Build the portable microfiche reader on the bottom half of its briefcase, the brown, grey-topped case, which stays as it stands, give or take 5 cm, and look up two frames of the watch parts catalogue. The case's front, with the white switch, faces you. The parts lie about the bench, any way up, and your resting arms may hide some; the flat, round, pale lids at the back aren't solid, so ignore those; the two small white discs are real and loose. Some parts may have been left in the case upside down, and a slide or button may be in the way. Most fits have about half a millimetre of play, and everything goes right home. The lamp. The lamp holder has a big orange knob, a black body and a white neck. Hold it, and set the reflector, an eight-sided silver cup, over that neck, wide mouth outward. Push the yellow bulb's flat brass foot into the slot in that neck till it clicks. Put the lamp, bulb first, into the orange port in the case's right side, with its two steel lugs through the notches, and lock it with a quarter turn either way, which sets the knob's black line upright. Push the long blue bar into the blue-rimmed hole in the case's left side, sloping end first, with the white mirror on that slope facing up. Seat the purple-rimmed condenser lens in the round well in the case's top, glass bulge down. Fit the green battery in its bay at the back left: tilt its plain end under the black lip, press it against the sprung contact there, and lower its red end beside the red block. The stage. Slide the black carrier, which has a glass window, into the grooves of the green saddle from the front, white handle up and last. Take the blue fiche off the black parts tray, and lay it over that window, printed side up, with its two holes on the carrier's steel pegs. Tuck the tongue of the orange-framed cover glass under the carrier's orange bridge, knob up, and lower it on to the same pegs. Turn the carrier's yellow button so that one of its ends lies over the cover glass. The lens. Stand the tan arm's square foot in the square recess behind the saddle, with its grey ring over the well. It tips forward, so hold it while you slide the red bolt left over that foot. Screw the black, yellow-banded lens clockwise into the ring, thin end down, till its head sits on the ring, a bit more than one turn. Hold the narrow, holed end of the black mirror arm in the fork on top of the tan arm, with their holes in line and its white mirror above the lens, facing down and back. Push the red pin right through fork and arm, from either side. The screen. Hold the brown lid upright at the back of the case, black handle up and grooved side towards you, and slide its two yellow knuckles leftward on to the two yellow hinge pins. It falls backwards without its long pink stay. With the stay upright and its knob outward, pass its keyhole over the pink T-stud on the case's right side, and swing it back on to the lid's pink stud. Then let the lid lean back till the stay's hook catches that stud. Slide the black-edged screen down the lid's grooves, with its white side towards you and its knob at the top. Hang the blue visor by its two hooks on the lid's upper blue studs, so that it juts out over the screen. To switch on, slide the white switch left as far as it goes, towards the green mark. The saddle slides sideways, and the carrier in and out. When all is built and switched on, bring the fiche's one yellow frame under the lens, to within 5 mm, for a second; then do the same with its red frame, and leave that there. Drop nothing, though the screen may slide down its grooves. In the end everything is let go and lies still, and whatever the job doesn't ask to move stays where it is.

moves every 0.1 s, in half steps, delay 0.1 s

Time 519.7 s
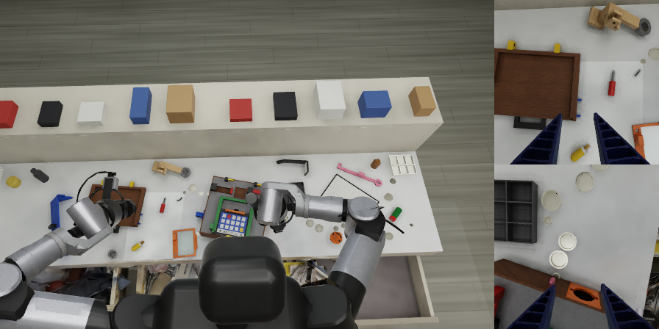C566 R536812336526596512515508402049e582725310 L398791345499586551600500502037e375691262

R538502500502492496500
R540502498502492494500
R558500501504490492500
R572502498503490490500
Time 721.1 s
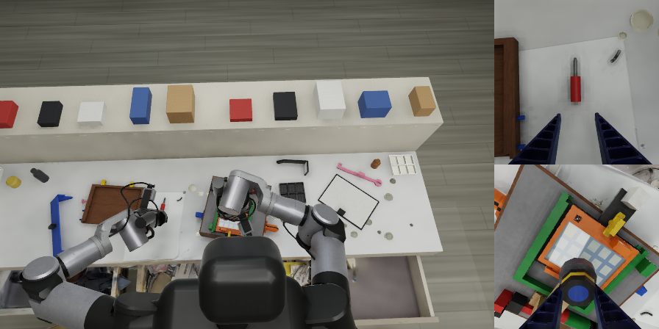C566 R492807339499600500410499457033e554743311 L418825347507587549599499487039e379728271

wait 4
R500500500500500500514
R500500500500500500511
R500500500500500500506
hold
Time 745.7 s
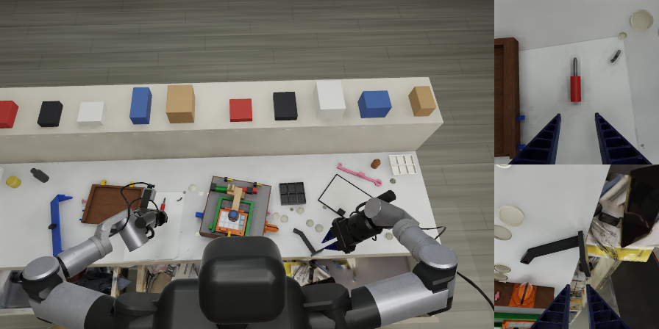C566 R574814312457589488520496402024e616710274 L418825347507587549599499487039e379728271

R488490503497534490512
R486494505497534490500
R488498505497534490500
R486498507498534492500
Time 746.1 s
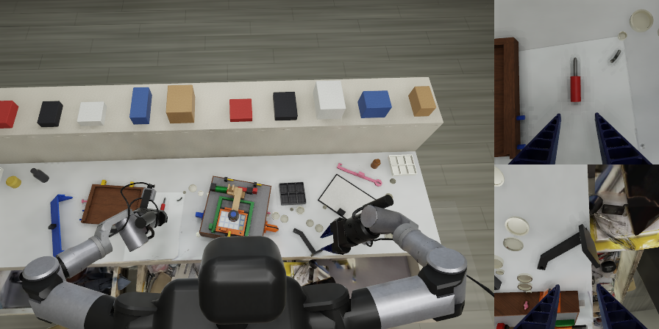C566 R572812314462592496492493401041e617704271 L418825347507587549599499487039e379728271

R488500505496534492500
R486500505497534490500
R486498507499534490500
R486496505498532492500
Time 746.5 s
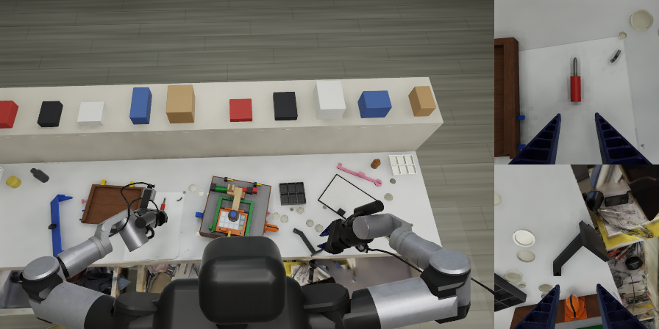C566 R570813316469595504465492407041e617700270 L418825347507587549599499487039e379728271

R488498505496532492500
R486500507497534490500
R486506507497534490500
R482512503496532492500
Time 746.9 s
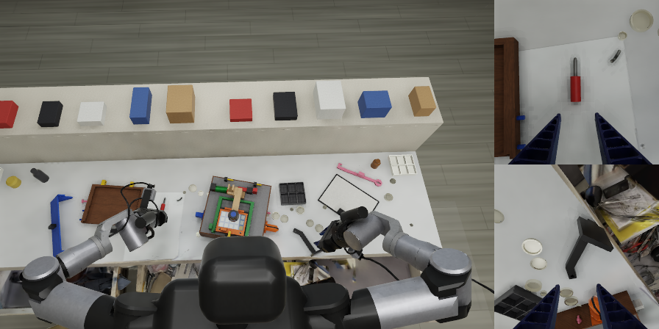C566 R569813318479597509440494420041e617700270 L418825347507587549599499487039e379728271

R486522503496532492500
R486526503498528492500
R490522501498518494500e500536508
R492518502498512496500e500532504
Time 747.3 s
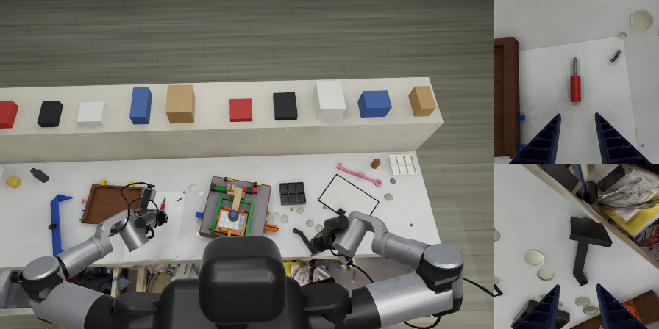C566 R566817319487599511424497436041e616705273 L418825347507587549599499487039e379728271

R496516504498514498500
R496514502498512498500
R498512504500510496500
R498512504500508496500
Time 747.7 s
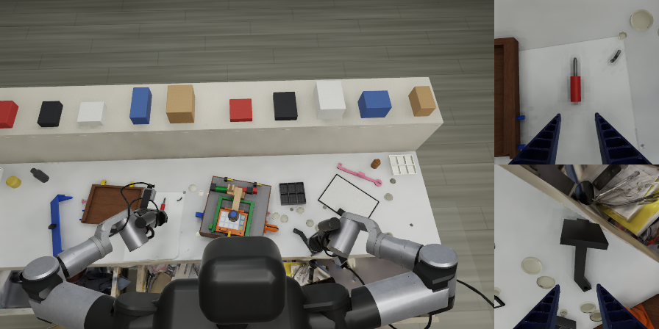C566 R565821319490599511418498443041e616710275 L418825347507587549599499487039e379728271

R496512502498508498500
R496512502498508498500
R500508502
hold
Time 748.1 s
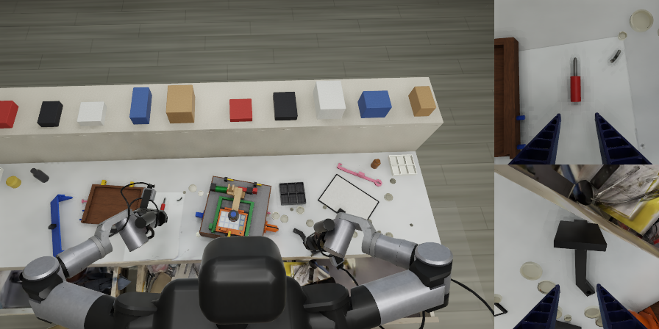C566 R565823319493599510415499448041e615713276 L418825347507587549599499487039e379728271

hold
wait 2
R498504502
R498510502
R498514502
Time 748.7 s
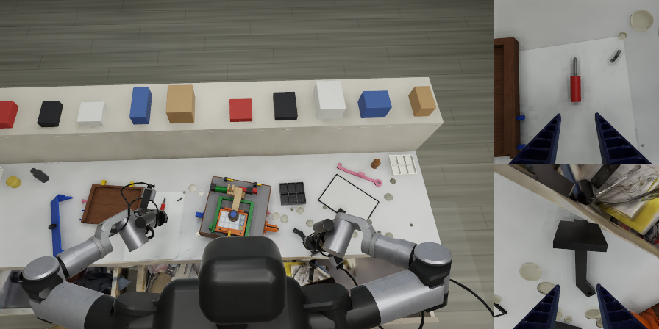C566 R565824320493599510415499448041e615714276 L418825347507587549599499487039e379728271

R498514500
R496514500
R498514498
R498510498
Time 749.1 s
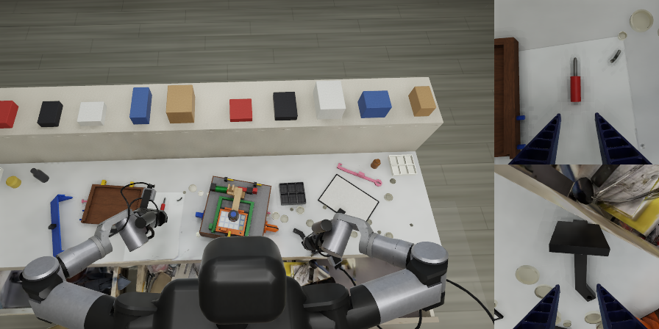C566 R564826320493599510415499448041e614717277 L418825347507587549599499487039e379728271

R498510498
R498512500
R500514500
R498514500
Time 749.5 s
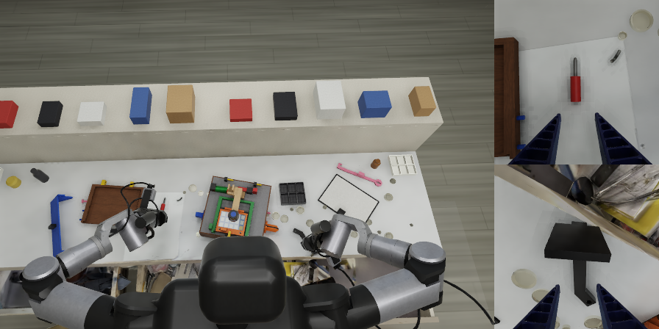C566 R564829320493599510415499448041e614718277 L418825347507587549599499487039e379728271

R498514500
R498510498
R500510500
R498512500
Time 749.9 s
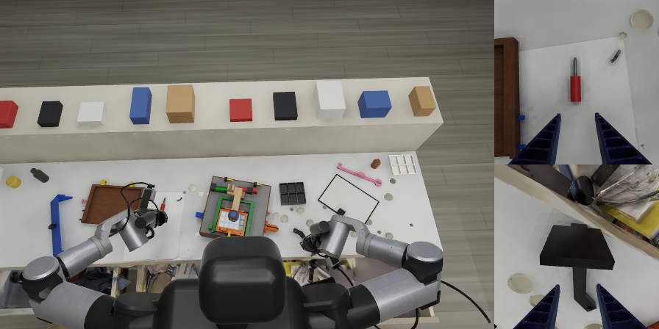C566 R563831320493599510415499448041e613720278 L418825347507587549599499487039e379728271

R498514500
R500512498
R500512500
R500514500
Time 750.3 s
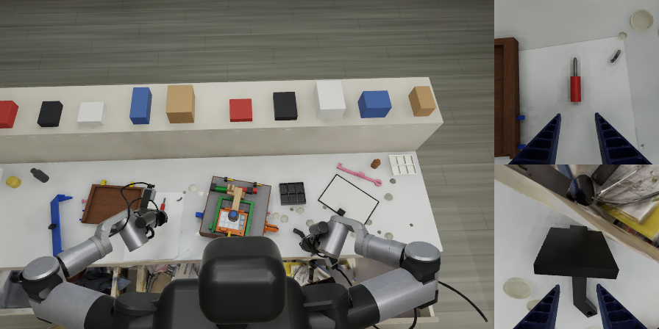C566 R563833321493599510415499448041e613722278 L418825347507587549599499487039e379728271

R498514500
R500512498
R500506500
hold
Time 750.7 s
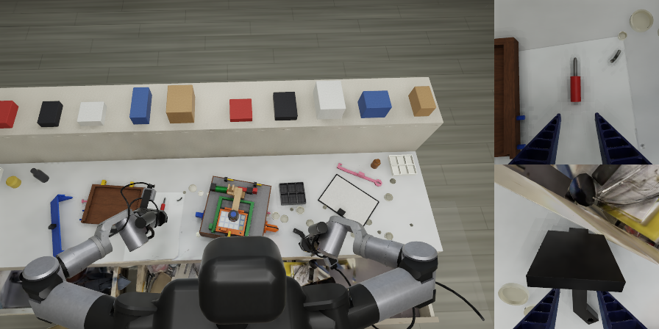C566 R563835321493599510415499448041e612724279 L418825347507587549599499487039e379728271

hold
hold
hold
R498500498500500498460
R498500498500500498460
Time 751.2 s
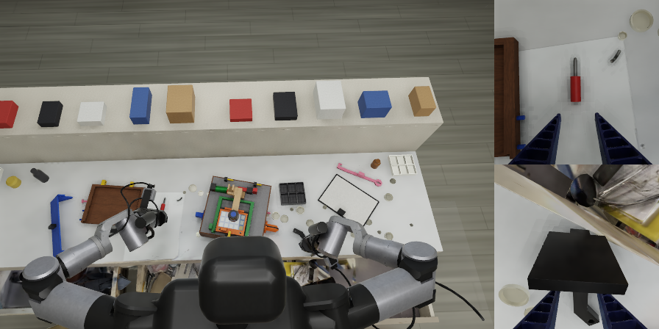C566 R563836321493599510415500448033e612724279 L418825347507587549599499487039e379728271

R498500500500500500474
R500500500500500500486
R500500500500500500486
R500500500500500500486
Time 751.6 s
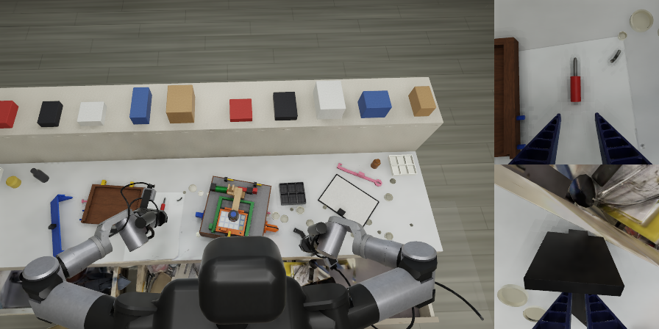C566 R563836321494599510415500448015e612724279 L418825347507587549599499487039e379728271

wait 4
L500504502
L500506504
L500508504
L500510504
L500510506
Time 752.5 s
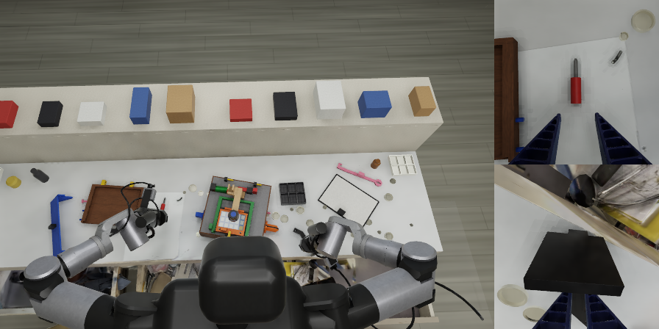C566 R563836320494599510415500448015e612724279 L418826348507587549599499488039e379729271

L500508506
L500508506
L502510504500502500500
L502510506
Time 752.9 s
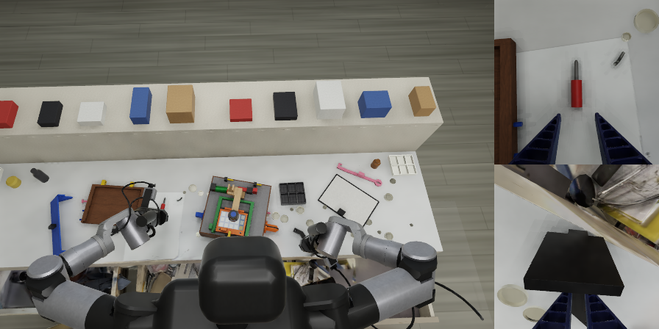C566 R563836320494599510415500448015e612724279 L418827349507587549599499487039e380730272

L500510506
L500508504
L500508504
L502510506
